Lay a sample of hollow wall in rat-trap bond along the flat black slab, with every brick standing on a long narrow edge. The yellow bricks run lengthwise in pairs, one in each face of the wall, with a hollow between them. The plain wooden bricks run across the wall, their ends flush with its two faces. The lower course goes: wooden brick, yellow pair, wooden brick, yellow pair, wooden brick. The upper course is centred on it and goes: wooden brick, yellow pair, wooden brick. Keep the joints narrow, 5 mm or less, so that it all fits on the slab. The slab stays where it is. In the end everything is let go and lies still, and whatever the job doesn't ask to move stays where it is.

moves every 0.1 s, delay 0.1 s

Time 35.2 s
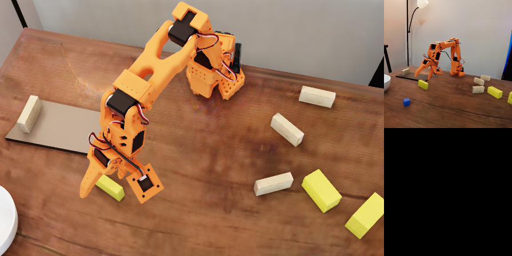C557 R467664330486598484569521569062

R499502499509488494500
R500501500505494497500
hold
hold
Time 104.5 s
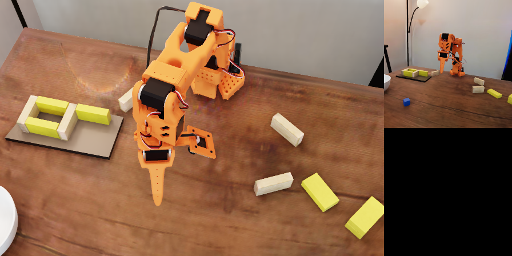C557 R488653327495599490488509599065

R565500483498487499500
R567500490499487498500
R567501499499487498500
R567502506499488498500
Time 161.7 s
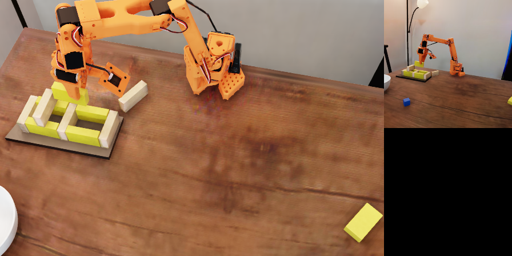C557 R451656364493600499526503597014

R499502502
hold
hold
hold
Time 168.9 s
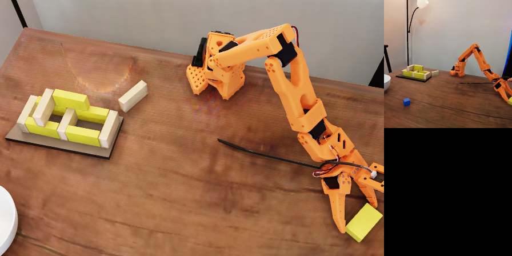C557 R570674320560550437572500569066

R497500498
R497501499
R497500498
R498500498
hold
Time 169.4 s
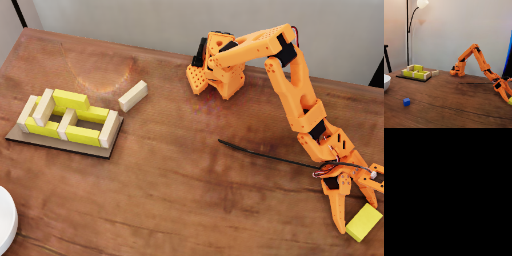C557 R570674320560550437573500569066

hold
hold
R500500500500500500460
R499501500500500500460
R500500500500500500460
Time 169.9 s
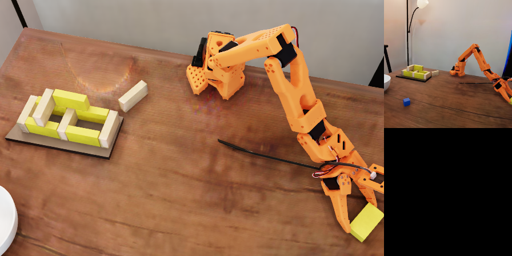C557 R570674320560550437573500569056

R500499500500500500460
R500500500500500500460
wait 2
R499492502
R498484505
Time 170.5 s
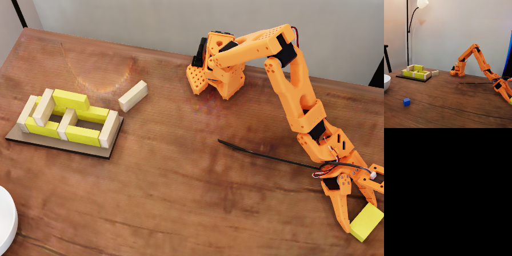C557 R569674320560550437573500569056

R487483500503504502490
R477487495505507504490
R465492492508511506490
R458495492510514507490
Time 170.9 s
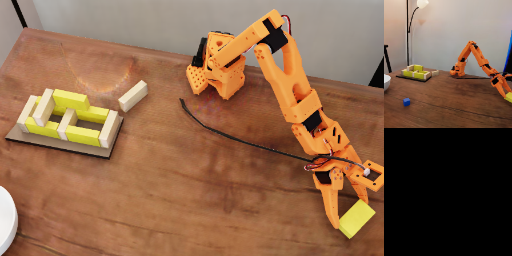C557 R562669319552556436578500563056

R446496494513518508490
R437497498517521509490
R435495503518523508490
R436493508519523507490
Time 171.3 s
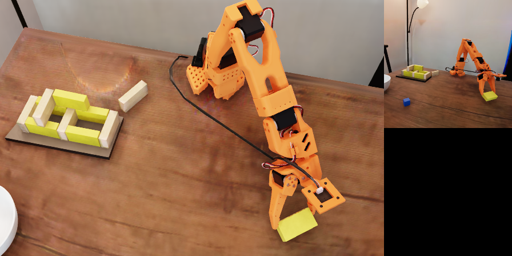C557 R538669316525577441592500539056

R438494517521523505490
R441495523522524503490
R447493528521524501490
R451494532521524499490
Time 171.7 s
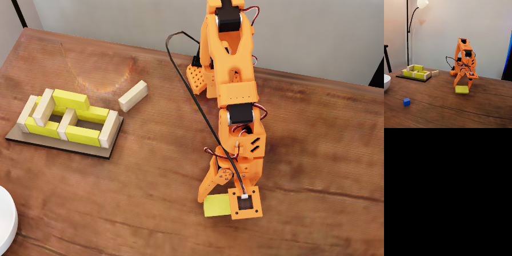C557 R511668325500595468600501504056

R459495537522524497490
R465496540522524495490
R472496542522524493490
R477496544521525491490
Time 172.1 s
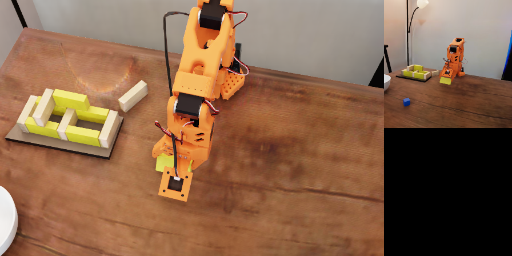C557 R493667342499600503595502468056

R486496542519522489490
R493497539517520488490
R498500529513516490490
R500502522511512491490
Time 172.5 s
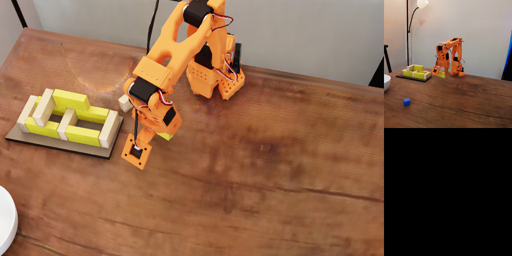C557 R487665358518595527580502440056

R501508514510508491490
R500513508508505492490
R499509503504502496490
R499502500
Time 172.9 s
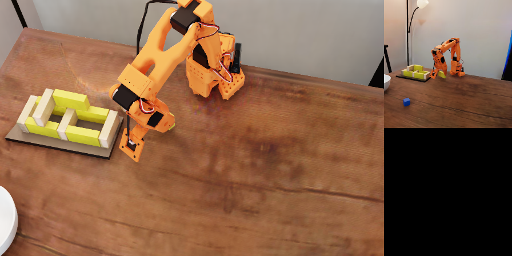C557 R487668364533587538574502432056

hold
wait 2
R499503500500501501490
R499506500
R501505501501502500490
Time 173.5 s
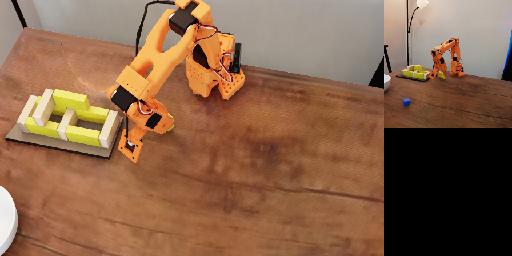C557 R487669364532587537573502432056

R501505501
R501505501
R502503501
R501501501
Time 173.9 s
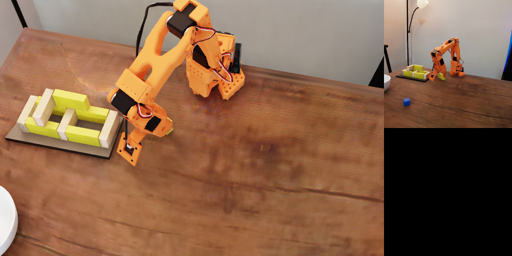C557 R486671363532588536573502432056

hold
hold
hold
R501501501501500500514
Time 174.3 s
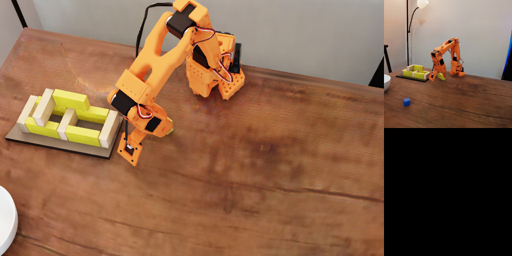C557 R486671363532587537573502432056

R501501501500501500511
R501500500500500500509
hold
hold
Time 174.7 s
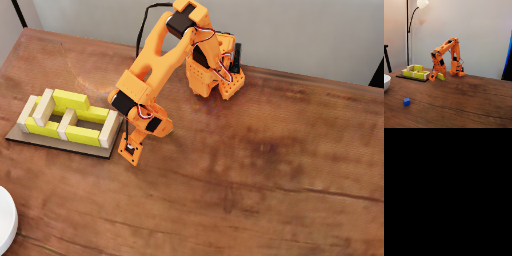C557 R486672364532587537573502432066

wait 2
R500494496499499502500
R499489492497497504500
R497484492493495505500
R496481491491493506500
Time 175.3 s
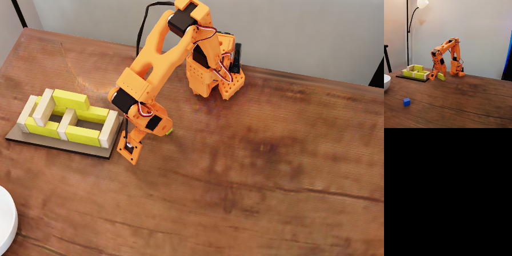C557 R486669363530589535572503431066

R496487495490490504500
R496493498490487502500
R497496499490485501500
R499498500491482500500
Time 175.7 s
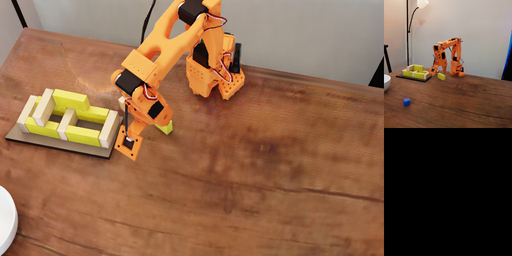C557 R485665361522594526582497443066

R499499499489476501500
R500500500488472501500
R500500501488471502500
R500500501489470503500
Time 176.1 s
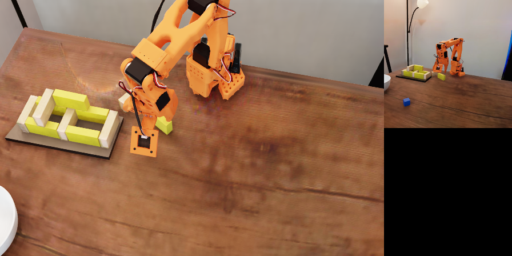C557 R485665361514597518597490478066

R500500501489469504500
R500500502490469504500
R500499501491470505500
R501499501492470506500
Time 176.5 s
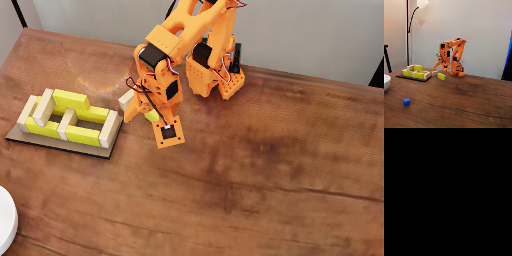C557 R485665361505600507596493526066

R501500501493470506500
R501500501494471507500
R500499501495478506500
R500499501497483505500
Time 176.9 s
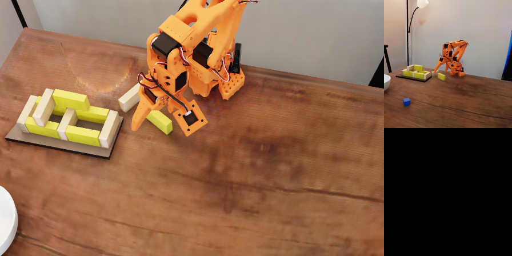C557 R486665362496600498576504564066

R500499500498491504500
R500500500499498502500
hold
hold
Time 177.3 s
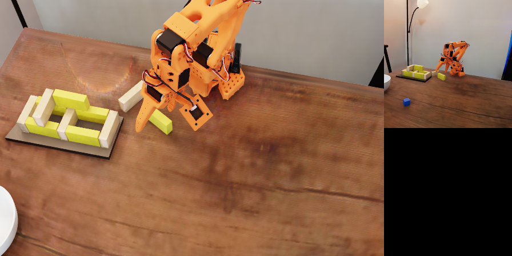C557 R486665362494600495569508572066

hold
R499507500500499500460
R498514500501499500460
R499515501501500499467
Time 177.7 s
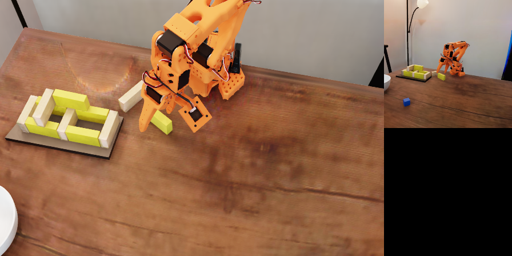C557 R485666361491599493568511572045

R500515502502500498486
R501510502
R504507505503500497500
hold
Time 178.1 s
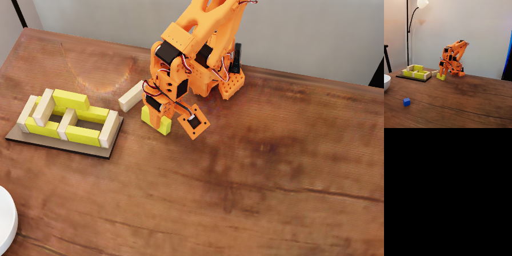C557 R485671361492600494568509573022

hold
hold
hold
R500500500500500500478
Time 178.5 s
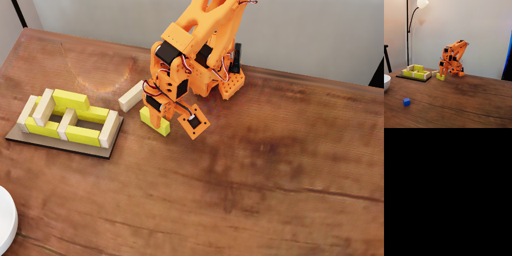C557 R485671362492600495568509573022

R500500500500500500478
R500500500500500500486
R500500500500500500486
R500500500500500500486
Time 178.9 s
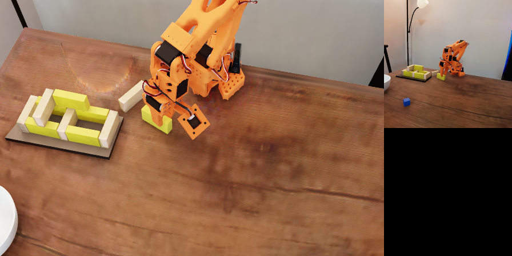C557 R485671362492600494568509573015

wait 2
R500492500
R500484500499500501490
R494477496499498501490
R487473492499496502490
R469477487500490503490
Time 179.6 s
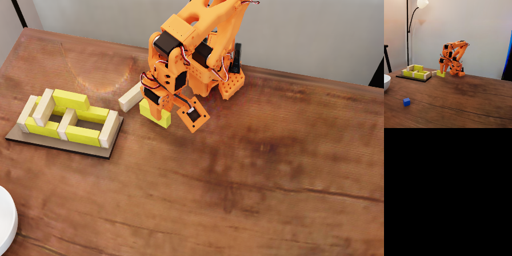C557 R484664361492599494566510574015

R455483484501485503490
R448486487502484504490
R445487491502483504490
R450489497502486503490
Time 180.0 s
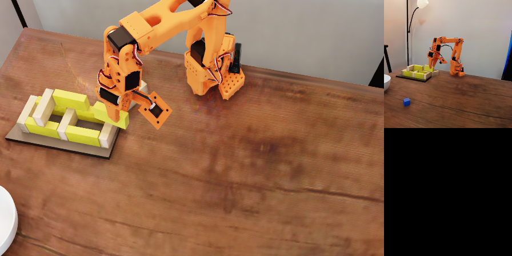C557 R465657355488599493547512588015

R456490500502488503490
R471503501502493500490
R483515502502497497490
R493511501502498497490
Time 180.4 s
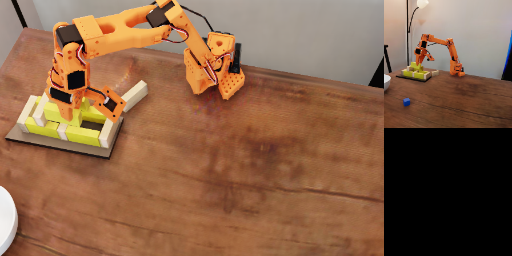C557 R449656354486599494533510594015

R498501500
R500498500
hold
hold
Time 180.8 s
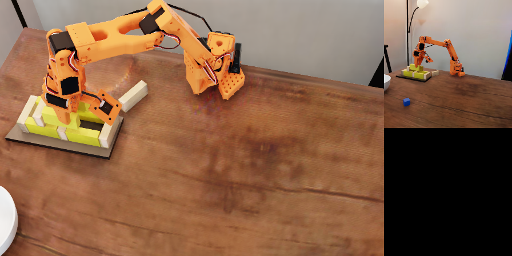C557 R448657354488599495532509594015

hold
hold
hold
R499503500500502499490
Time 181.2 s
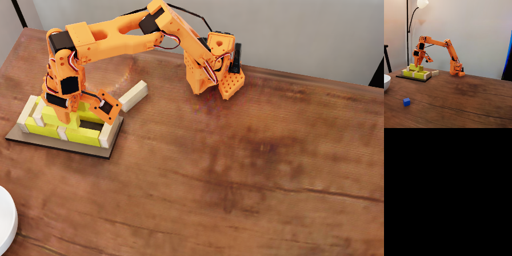C557 R448657354488599495532508594015

R498506500500503498490
R497507501500503499490
R498504501
R498504501
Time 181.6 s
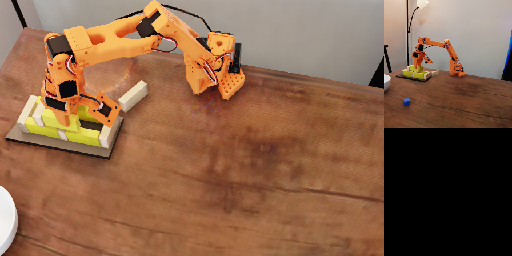C557 R448659354490599496533507594015

R498506500500502499490
R498504500
R498502500
hold
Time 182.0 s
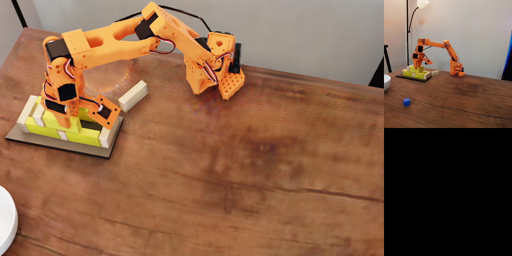C557 R448661354491600497533506594015

hold
hold
hold
hold
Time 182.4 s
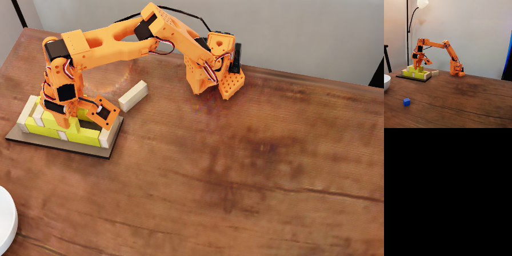C557 R447661354491600497534506594015

hold
hold
R500498500
R500497500499501501490
R499498500499502501490
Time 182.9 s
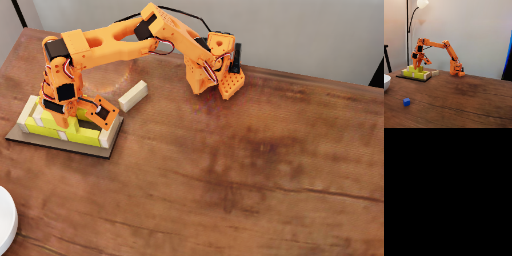C557 R447661354490599496535507594015

R500500500500503500490
hold
hold
hold
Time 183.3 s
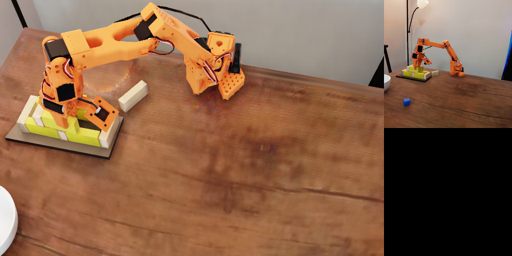C557 R447661354490599496538507592015

hold
R501500500500500500514
R501499500500500500508
R500499500500500500505
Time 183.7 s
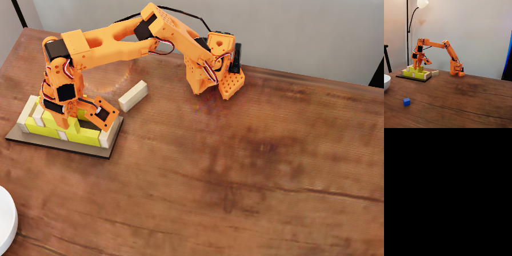C557 R447661354491600497538506592019

hold
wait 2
R501495502500499501500
R502491503
R506486506499497503500
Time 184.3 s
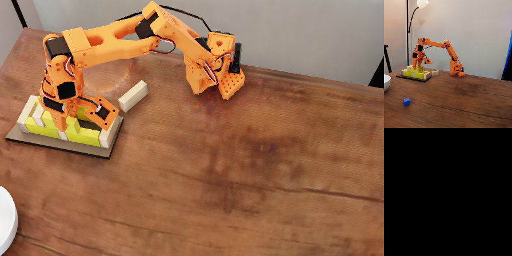C557 R447659354489599496538508592022

R511484508499494505500
R523492515501486504500
R533503522504480500500
R531509524506475497500
